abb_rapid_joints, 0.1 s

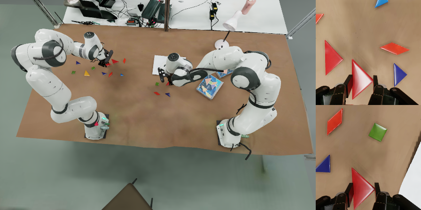R joints 31 30 22 -115 -19 141 -40, 363 -47 52, 0 0 -100, 96 28 0, 40. L joints 23 19 -24 -135 18 152 93, 513 528 49, 1 1 -100, -96 29 0, 40. Camera -209 18 1172, 31 2 -95, 6 -100 0
T_ROB_R: MoveAbsJ [31.4,30.4,22.2,-114.7,-19.3,141.3,-39.7], vmax, fine, tool0;
T_ROB_R: g_MoveTo 39.9;
T_ROB_L: MoveAbsJ [23.4,18.8,-23.6,-135.2,18.3,152.4,92.8], vmax, fine, tool0;
T_ROB_L: g_MoveTo 40.0;

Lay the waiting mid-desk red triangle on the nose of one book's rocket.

T_ROB_R: MoveAbsJ [26.0,22.3,23.5,-123.5,-15.6,142.4,-42.3], vmax, fine, tool0;
T_ROB_R: g_MoveTo 0.3;
T_ROB_L: MoveAbsJ [21.3,16.3,-25.9,-137.3,16.3,151.8,88.5], vmax, fine, tool0;
T_ROB_L: g_MoveTo 0.0;
